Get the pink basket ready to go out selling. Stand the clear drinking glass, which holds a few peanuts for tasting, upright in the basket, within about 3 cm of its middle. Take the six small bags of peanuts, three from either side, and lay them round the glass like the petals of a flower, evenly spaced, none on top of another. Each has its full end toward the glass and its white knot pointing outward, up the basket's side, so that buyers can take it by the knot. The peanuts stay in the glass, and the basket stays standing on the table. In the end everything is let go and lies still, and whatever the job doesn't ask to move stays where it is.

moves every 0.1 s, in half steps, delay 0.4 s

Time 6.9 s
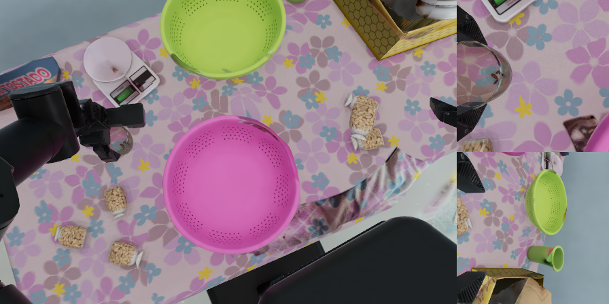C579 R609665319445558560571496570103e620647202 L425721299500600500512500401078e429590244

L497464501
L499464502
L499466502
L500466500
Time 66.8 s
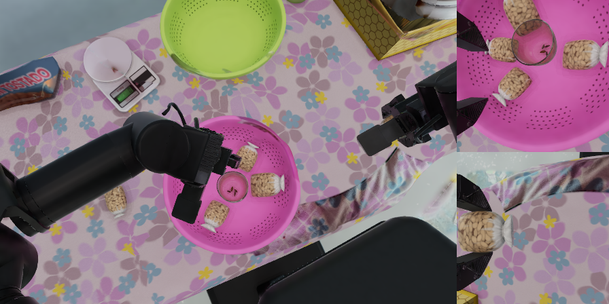C579 R603697302522597512453500588058e637570285 L493702287509597521406502533066e425609235

L335508432499454502500e459476366
L346504426501458504500e471472373
L366500424501464504500e484470386
L390498428501470504500e492470404
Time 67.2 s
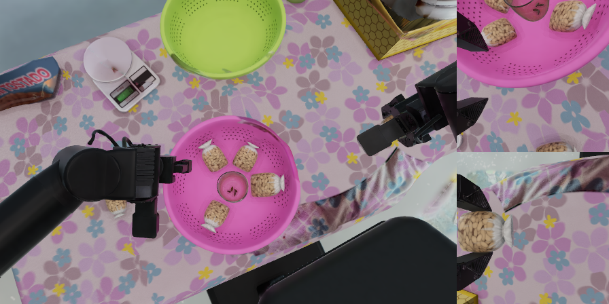C579 R603697302522597512453500588058e637570285 L462706280504597522400504503066e412607213

L418496445501476503500e497476427
L452498463501486503500e500484453
L481500482502494501500e501494479
L499500496
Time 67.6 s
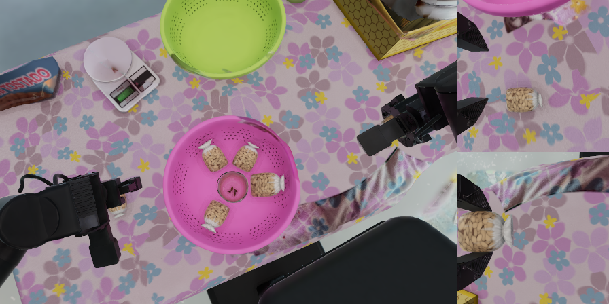C579 R603697302522597512453500588058e637570285 L433706267495597523403501477066e407602191

L501502496
hold
hold
hold
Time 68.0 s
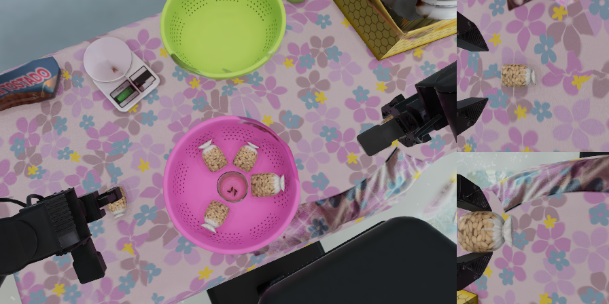C579 R603697302522597512453500588058e637570285 L424705261492597524405500468066e407599182

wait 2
R495500502500496500490e495496502
R481500510497490501490e485492512
R461500520494480500490e470488525
R439500527491470501490e452488538
R416504521489458502490e436490547
R395508509485448501490e421498554
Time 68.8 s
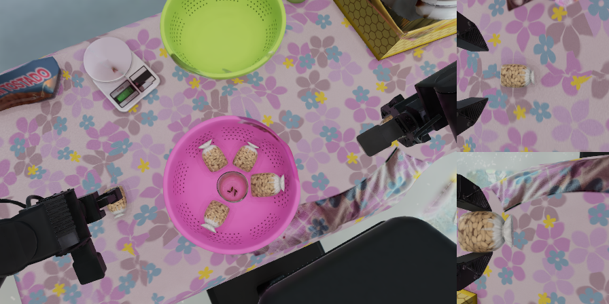C579 R602697302521597511451500587058e636570286 L424706261492597524405500468066e407599182

R372514488478440501490e404510561
R353520460474434501490e393524561
R342524432471426502490e384540556
R338522401469422504490e381556548
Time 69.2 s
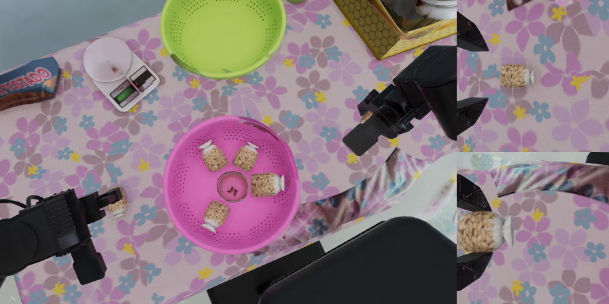C579 R588697305517598508431506572058e626568293 L424706261492597524405500468066e407599182

R344518378468422506490e381566536
R352510362469424508490e385574524
R365500356471430509490e392580512
R379492359473436509490e404580502
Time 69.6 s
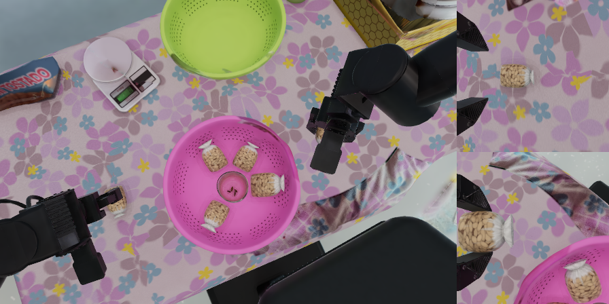C579 R559701296515599498406515529058e606573303 L424706261492597524405500468066e407599182

R396486371477444511490e417574494
R416482391481456512490e434562489
R439482416485468512490e453546489
R463488450491482507490e471528492
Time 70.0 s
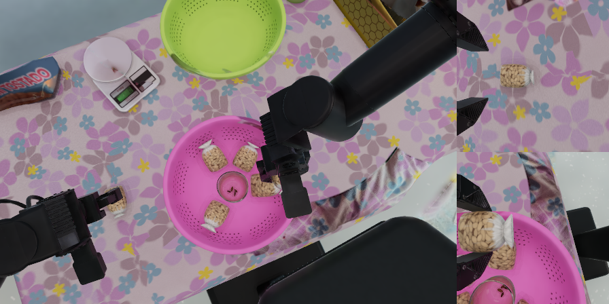C579 R532701270516598486404512475058e585586308 L424706261492597524405500468066e407599182

R482496479497494503490e487514495
R491500495
R495500496
R497498497
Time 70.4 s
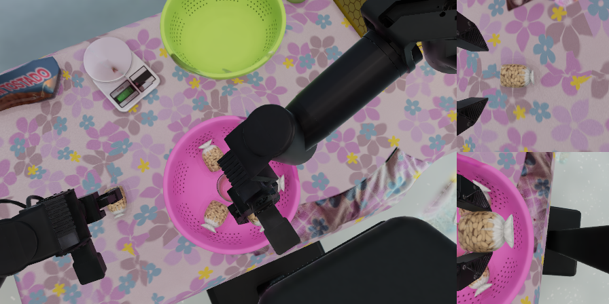C579 R518698251514597479415501448058e573596306 L424706261492597524405500468066e407599182

hold
hold
hold
hold
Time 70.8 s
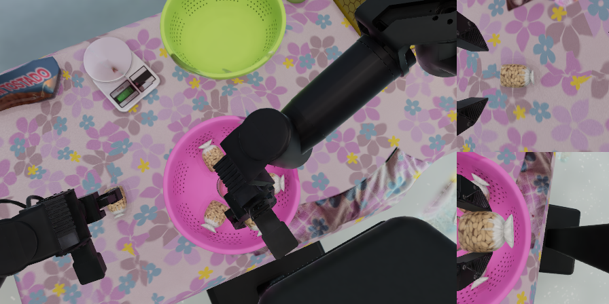C579 R517698249514597479415500447058e572598306 L424706261492597524405500468066e407599182

hold
R498512499 L499510502
R500522500 L499520502
R502530501 L500526500
R503532499 L500528500
R503532499e504532495 L498528499
R503530499e506536494 L498528499
R501528498 L499528502
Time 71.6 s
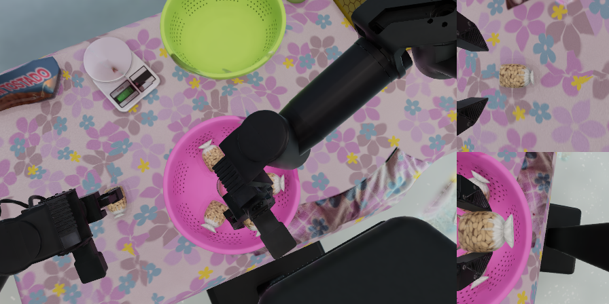C579 R516700249513597479415500447058e571599306 L424708261492597524405500468066e407600183

R499528502 L499526502
R499530502 L500526500
R503532499 L498528499
R503532499e505532491 L500528500
